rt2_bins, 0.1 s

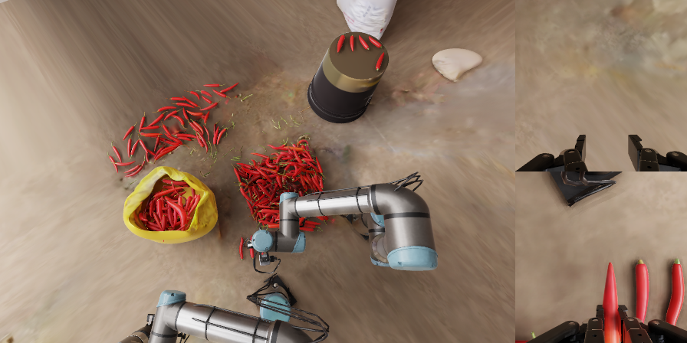R 229 186 66, 0 0 -100, 51 86 0, 17. L 220 689 217, 0 0 -100, -76 65 0, 49. Camera 200 232 1328, 24 -19 -95, -61 -79 0

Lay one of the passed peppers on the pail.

0 128 128 128 128 128 128 205 128 128 128 128 128 128 111
